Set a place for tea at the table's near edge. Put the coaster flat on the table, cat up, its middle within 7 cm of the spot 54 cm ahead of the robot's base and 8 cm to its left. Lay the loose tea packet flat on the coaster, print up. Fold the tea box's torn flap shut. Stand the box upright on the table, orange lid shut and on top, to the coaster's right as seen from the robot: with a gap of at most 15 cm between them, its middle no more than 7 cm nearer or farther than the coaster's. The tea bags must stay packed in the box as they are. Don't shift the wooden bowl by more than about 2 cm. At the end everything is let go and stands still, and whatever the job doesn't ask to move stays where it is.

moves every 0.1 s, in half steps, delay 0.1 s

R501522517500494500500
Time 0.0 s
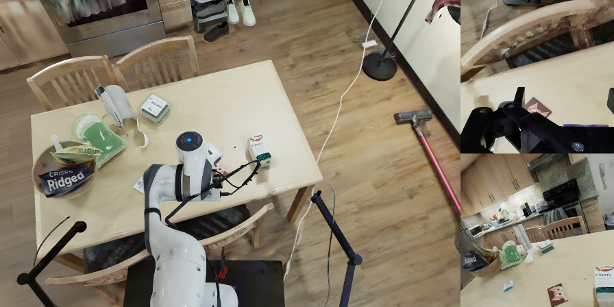C563 R473797366501600498400501501088e471714249

R505542534500486500500
R508578563500476500500
R513606586500466500500
R517628602497460500500
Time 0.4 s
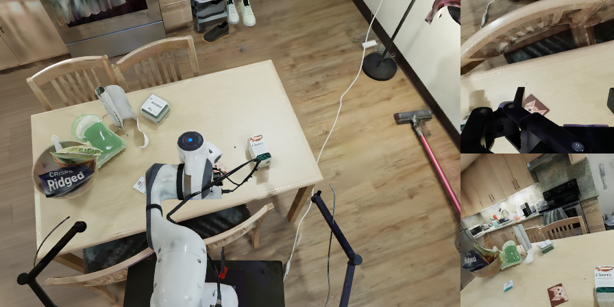C563 R473804372501600500400501493088e472712256

R519640612497456500500
R520642616497454497500
R521638622497454497500
R520634626497454497500
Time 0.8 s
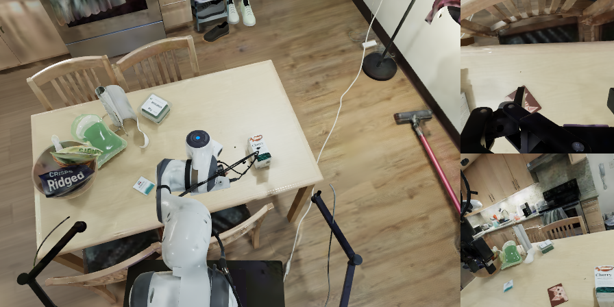C563 R475826386500600500404500472088e473710278

R521634630498454499500
R520636632498454499500
R517638632498454499500
R516638634499456502500
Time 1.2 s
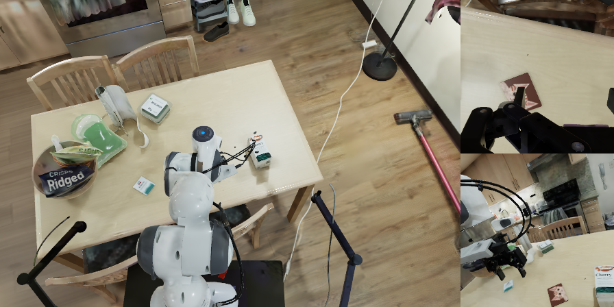C563 R478843400501600499411501454088e472713301

R515638635499456502500
R517640635500456503500
R519642633500458503500
R513646613502466504500
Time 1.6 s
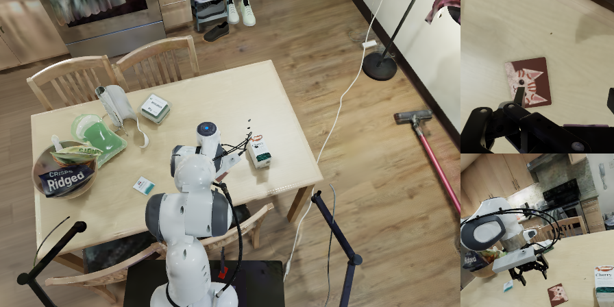C563 R480866418502600499426501433088e473727326

R509648593502474504500
R504624565502484504500
R503598545503490503500
R501554533503494503500
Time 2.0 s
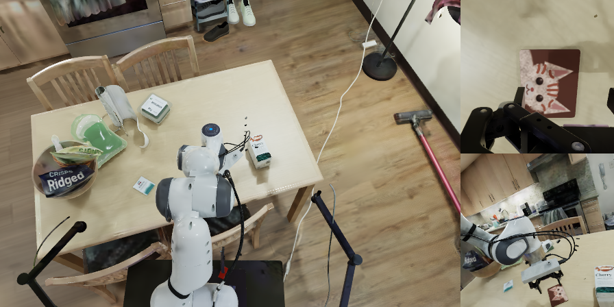C563 R481886426502600498433500426088e474740341

R500520527503496503500
R501498523
R501490520
R501490514
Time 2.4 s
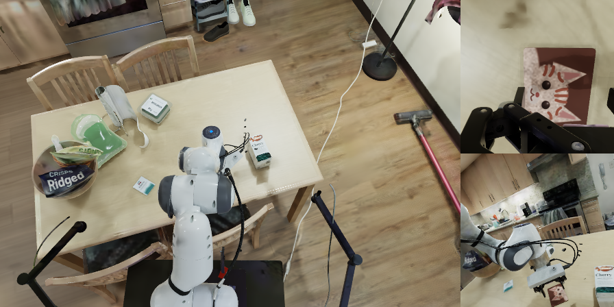C563 R481890428502600499433500426088e474744344

R501494511
R502496507
R500498503
hold
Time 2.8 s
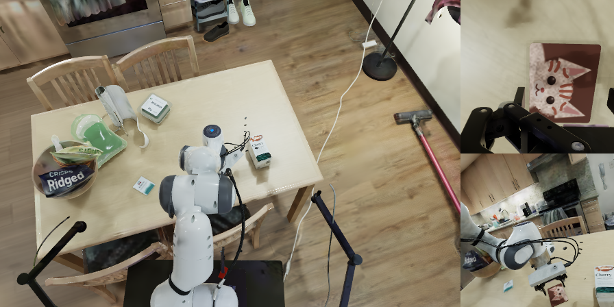C563 R482889430501600500434501425088e475744344

hold
hold
hold
hold
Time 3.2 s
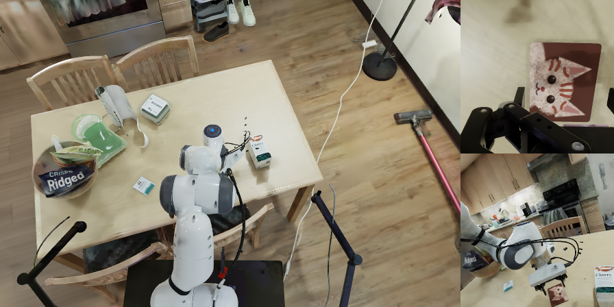C563 R481889430501600500434500425088e475744344

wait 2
R503514497
R504526495
R504532495
R503534500
R503528505
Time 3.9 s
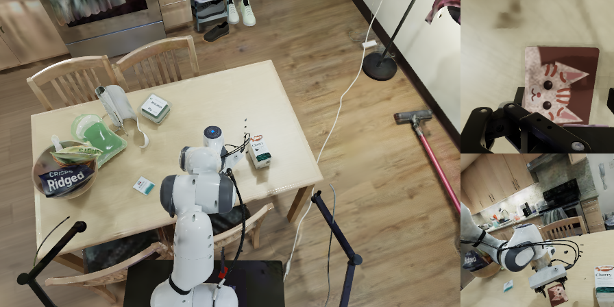C563 R481892428500600498434499425088e475746345

R505524510
R504518511
R505514512
R504508511
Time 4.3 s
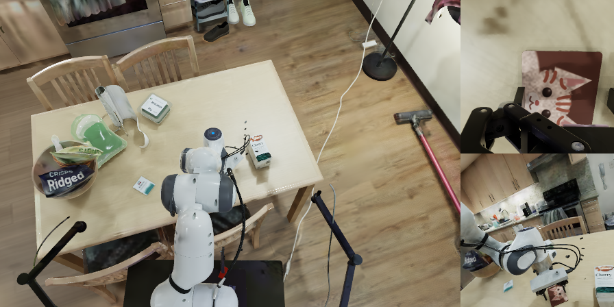C563 R481895427500600497434498425088e475748346

R504506511
R504506511
R504506511
R503506508
R502504507
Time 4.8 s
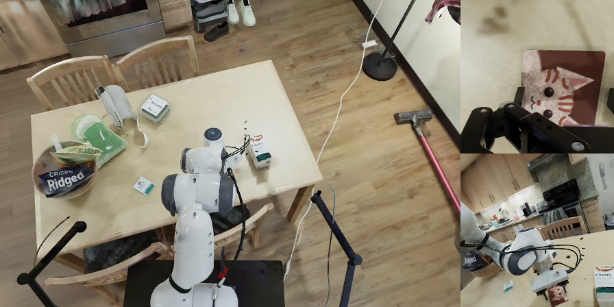C563 R481896428500600498434499425088e475748346

R502502504
hold
hold
hold
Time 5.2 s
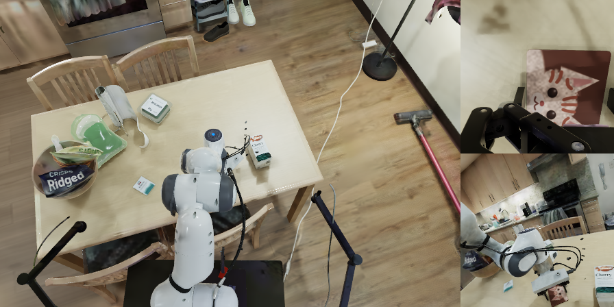C563 R482896429501600500434500425088e475749347

hold
hold
R501498498500500500460
R501498498500500500460
R501498498500500500460
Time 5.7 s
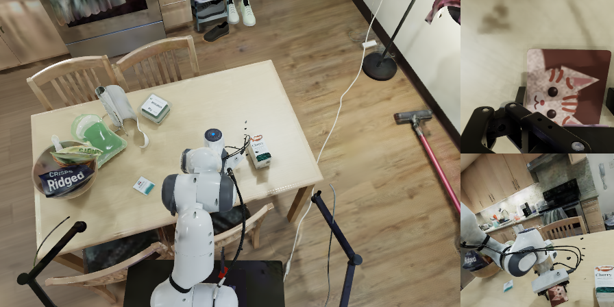C563 R481895430500600500434500425078e475749347

R501500490497500500460
R501500490497500500460
R499500492498500499460
R499500492
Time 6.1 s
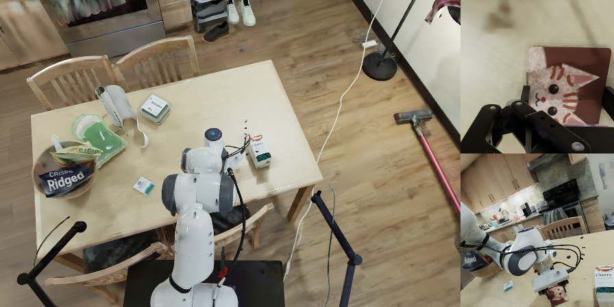C563 R482895429500600500434500425078e475748346

R499500492
R499500492
R499500492
R499474492
R499448492
R472426478
R444410461497498500490
R399430436
R368454417496498499490
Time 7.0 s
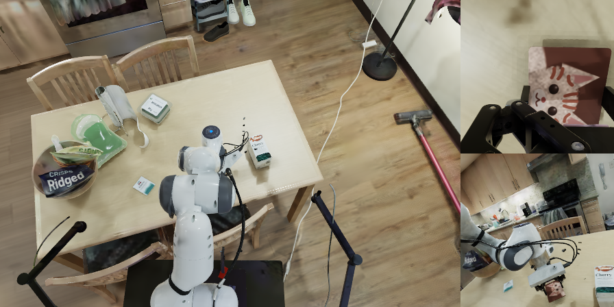C563 R476887429500600501435501424078e473743343

R364482410496498499490
R375500415
R417518437500500497490
R452528458
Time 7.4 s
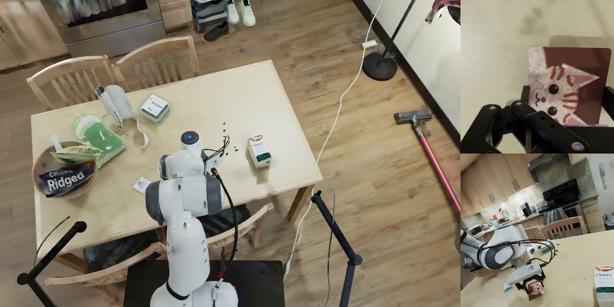C563 R455887417499600498437498422078e466738339

R484530478
R501532493
R506528500
R506526502
